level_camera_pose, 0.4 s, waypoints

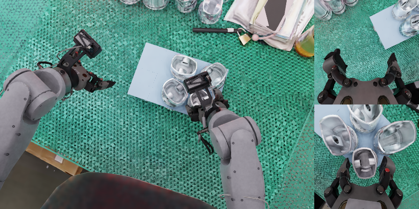R 131 992 198, -21 83 51, 92 -1 38, 90. L -167 923 283, 47 74 48, 72 0 -70, 120. Camera 1075, 0 98 19, 100 0 0
R533748299479583551592499538090 L458731321547574548572500430120

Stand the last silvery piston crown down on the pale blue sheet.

R540735292481583553594500534121 L458731321547574548572500430121
